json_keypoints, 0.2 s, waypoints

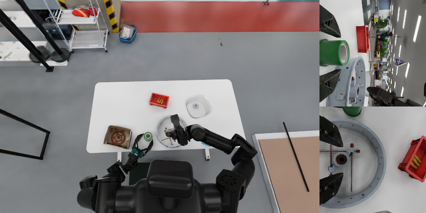R 382 -75 85, 39 12 -91, 30 -96 0, 59. L 362 98 34, 84 -54 0, -54 -84 0, 72. Camera 69 41 1227, 41 -2 -91, -2 -100 2
{"right": {"points": [335.0, -89.2, 195.0, 370.2, -37.2, 85.4, 393.5, -112.4, 85.5]}, "left": {"points": [260.3, 162.8, 34.6, 336.9, 59.6, 34.1, 386.3, 137.2, 34.0]}}

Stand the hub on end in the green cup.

{"right": {"points": [335.9, -88.8, 181.7, 371.3, -37.1, 72.3, 394.4, -111.5, 72.3]}, "left": {"points": [254.5, 167.4, 57.7, 331.2, 64.3, 57.0, 380.4, 141.8, 56.9]}}
